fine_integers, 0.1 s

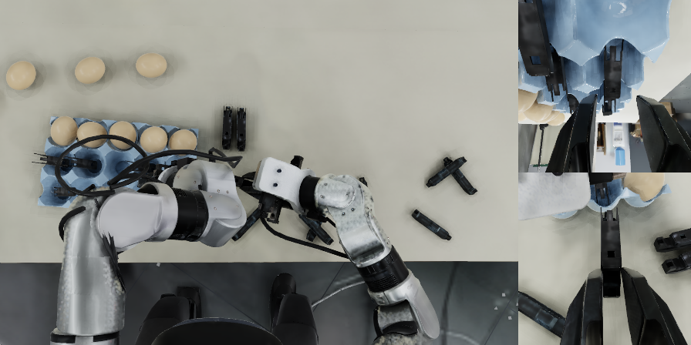R 275 -32 44, 21 79 -57, 97 -26 0, 14. L 250 128 60, 2 60 -80, -100 3 0, 29. Camera 152 -2 864, 17 -6 -98, 0 -100 6
27499,-3184,4384,-18852,-14474,-9763,1355,25032,12774,6035,-18179,18789,6010,2922

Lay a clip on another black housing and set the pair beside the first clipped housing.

27728,-3561,4384,-19917,-13679,-10018,0,25036,12777,6036,-18201,18777,6028,2854
